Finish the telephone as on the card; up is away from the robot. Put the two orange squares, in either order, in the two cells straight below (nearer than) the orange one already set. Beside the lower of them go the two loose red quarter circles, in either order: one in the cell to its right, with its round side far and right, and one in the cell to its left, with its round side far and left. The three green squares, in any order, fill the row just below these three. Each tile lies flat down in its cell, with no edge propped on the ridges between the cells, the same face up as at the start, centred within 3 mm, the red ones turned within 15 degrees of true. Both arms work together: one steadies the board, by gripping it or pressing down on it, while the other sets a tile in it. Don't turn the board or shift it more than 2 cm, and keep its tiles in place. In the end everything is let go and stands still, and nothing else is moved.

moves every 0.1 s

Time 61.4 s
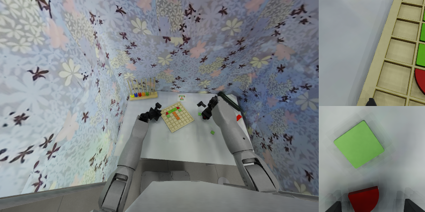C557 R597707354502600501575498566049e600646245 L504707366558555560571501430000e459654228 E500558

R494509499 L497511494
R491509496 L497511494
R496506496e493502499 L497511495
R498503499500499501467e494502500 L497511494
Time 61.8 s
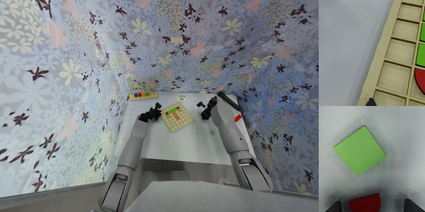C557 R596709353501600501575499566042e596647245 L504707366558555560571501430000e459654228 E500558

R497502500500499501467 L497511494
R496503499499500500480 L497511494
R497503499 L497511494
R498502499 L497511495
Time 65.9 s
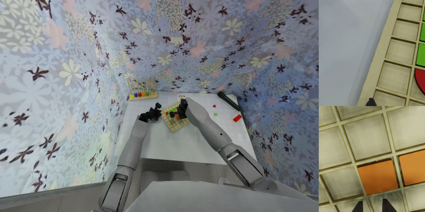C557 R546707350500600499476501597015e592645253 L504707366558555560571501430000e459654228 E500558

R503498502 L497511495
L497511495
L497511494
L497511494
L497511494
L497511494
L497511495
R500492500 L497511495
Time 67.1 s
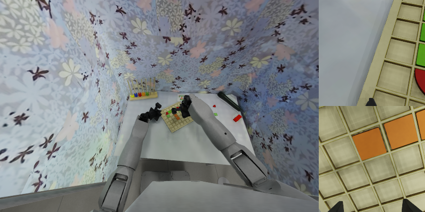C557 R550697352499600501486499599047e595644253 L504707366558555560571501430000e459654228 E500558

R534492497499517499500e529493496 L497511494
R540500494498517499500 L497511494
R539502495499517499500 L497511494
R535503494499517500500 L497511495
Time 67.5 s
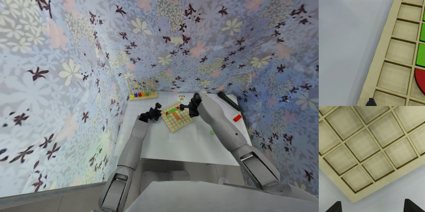C557 R565695352500600501511499599048e604642251 L504707366558555560571501430000e459654228 E500558

R533504493499517500500e521496490 L497511495
R533504492499517500500e521496490 L497511494
R540502495500518499500 L497511494
R539502496500518499500 L497511495
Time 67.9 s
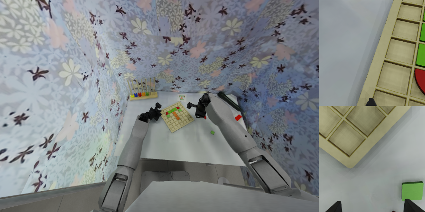C557 R579695351500600501535499594048e610641247 L504707366558555560571501430000e459654228 E500558

R534504494499517500500 L497511494
R532505493499517500500 L497511494
R530506493499517500500 L497511494
R520505494499511500500 L497511494
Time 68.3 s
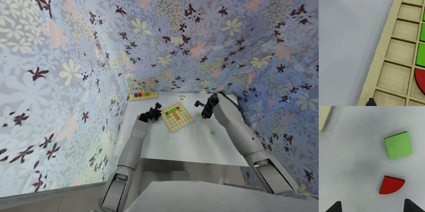C557 R591696350500600501555499584048e613641244 L504707366558555560571501430000e459654228 E500558

R517507495499510500500 L497511494
R515508496499511501500 L497511495
R513508496499511501500e487508495 L497511494
R509511496499511500500e480510495 L497511494
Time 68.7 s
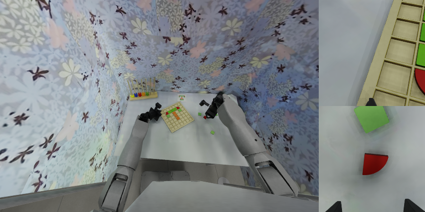C557 R600696350502600502567497575048e612642242 L504707366558555560571501430000e459654228 E500558

R498513496499511501500 L497511495
R492515494498509502500 L497511494
R497511496499507501500 L497511494
R500509497499504501500e479508498 L497511494
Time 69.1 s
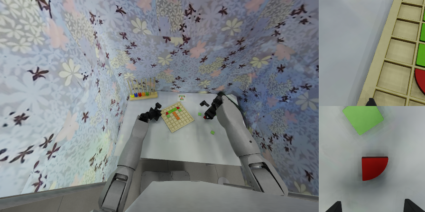C557 R600700350501600501574498567048e605645241 L504707366558555560571501430000e459654228 E500558

R497509498 L497511495
R492512497 L497511494
R493511497 L497511495
R496507497e483505498 L497511495
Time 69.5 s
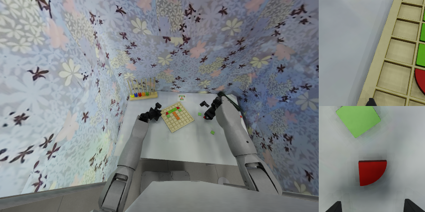C557 R600702350501600501575499566048e601647241 L504707366558555560571501430000e459654228 E500558

R497504497e485505498 L497511494
R493504497 L497511494
R493504497 L497511494
R497503497 L497511494
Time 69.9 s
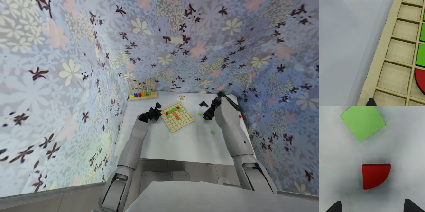C557 R599703350500600501575499566048e598648241 L504707366558555560571501430000e459654228 E500558

R500502498 L497511494
L497511495
L497511495
L497510495
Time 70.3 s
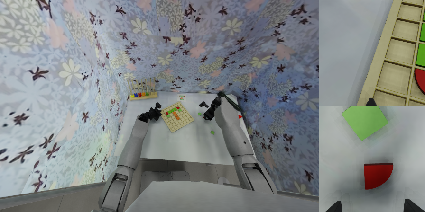C557 R599703349500600500575500566048e598648241 L504707366558555560571501430000e459654228 E500558

L497511494
L497511494
L497511494
L497511494
R500499500500492500500 L497511495
R500498501500485500500 L497511494
R501498502500481500500 L497511494
R503496503501481499500e506498501 L497511495
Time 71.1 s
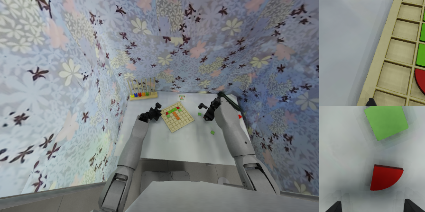C557 R598704348500600499559501580048e600647241 L504707366558555560571501430000e459654228 E500558

R503496503501482499500e508497501 L497511494
R501497503501482500500 L497511494
R501496503500481500500 L497511494
R504494505501482499500 L497511494
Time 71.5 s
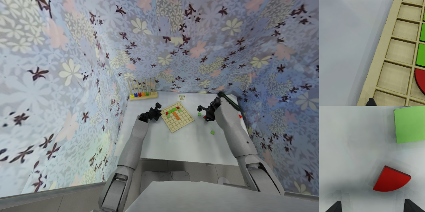C557 R598704348500600499536501593048e604646241 L504707366558555560571501430000e459654228 E500558

R504493506501482500500 L497511494
R503495505501482500500e523490505 L497511494
R502496505501482500500e525489505 L497511494
R506494505501481499500 L497511494
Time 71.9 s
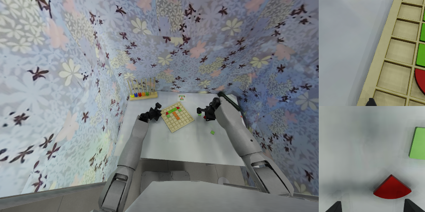C557 R597704348499600498510502599048e611643242 L504707366558555560571501430000e459654228 E500558

R508493507502482499500 L497511494
R504494507501482499500 L497511494
R501496505501481500500 L497511494
R500496506501481500500e519488507 L497511495
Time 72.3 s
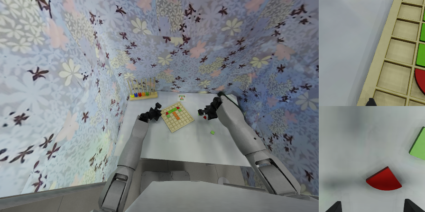C557 R598702350500600499483501599048e615640244 L504707366558555560571501430000e459654228 E500558

R502497506501482500500e520487508 L497511494
R508495507501482499500 L497511494
R508494508501483500500 L497511494
R504496506501482500500 L497511495
